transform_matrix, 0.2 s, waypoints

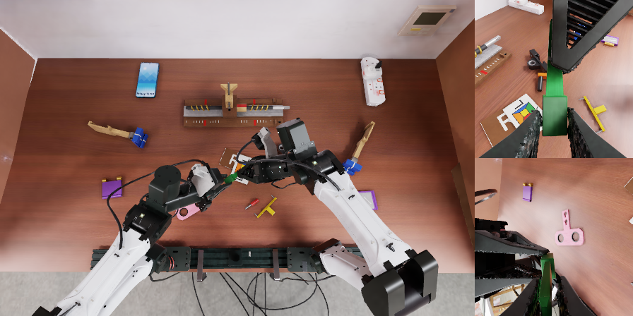R 223 -10 211, 1 79 -61, 26 -59 -77, 9. L 207 38 189, 39 -83 -40, -89 -44 5, 18. Camera 38 5 903, 31 0 -95, 0 -100 0
right matrix: 0.966 0.259 0.006 0.223 0.153 -0.588 0.794 -0.010 0.209 -0.766 -0.608 0.211; gripper: 0.009
left matrix: 0.221 -0.895 0.387 0.207 -0.341 -0.443 -0.829 0.038 0.913 0.051 -0.404 0.189; gripper: 0.018

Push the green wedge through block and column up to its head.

right matrix: 0.965 0.262 0.008 0.224 0.152 -0.584 0.797 -0.011 0.214 -0.768 -0.604 0.213; gripper: 0.000
left matrix: 0.221 -0.895 0.387 0.207 -0.341 -0.443 -0.829 0.038 0.914 0.051 -0.404 0.188; gripper: 0.000
